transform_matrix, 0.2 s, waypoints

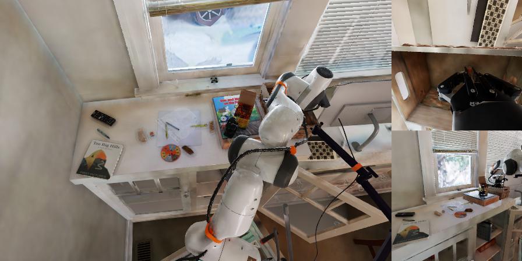R 371 -664 37, 11 -6 -99, -93 35 -12, 16. Camera -27 113 1013, 47 -25 -84, -47 -88 0
matrix: -0.355 -0.928 0.110 0.371 -0.935 0.351 -0.057 -0.664 0.014 -0.123 -0.992 0.037; gripper: 0.016

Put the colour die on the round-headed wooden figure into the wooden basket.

matrix: -0.349 -0.928 0.130 0.380 -0.937 0.346 -0.048 -0.663 -0.001 -0.139 -0.990 0.028; gripper: 0.003
